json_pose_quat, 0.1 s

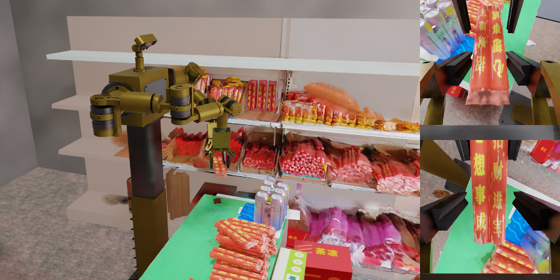R 403 -61 218, -12 24 -96, 91 42 -1, 73. L 373 -1 218, 32 -67 -67, -91 -42 0, 55. Camera 932 -1680 984, -32 88 -34, 94 34 0
{"right": {"position": [0.403, -0.061, 0.218], "rotation": [0.113, -0.534, -0.835, -0.069], "gripper": 0.073}, "left": {"position": [0.373, -0.001, 0.218], "rotation": [0.216, 0.771, -0.491, 0.343], "gripper": 0.055}}

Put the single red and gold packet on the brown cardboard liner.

{"right": {"gripper": 0.076}, "left": {"position": [0.373, -0.001, 0.217], "gripper": 0.042}}
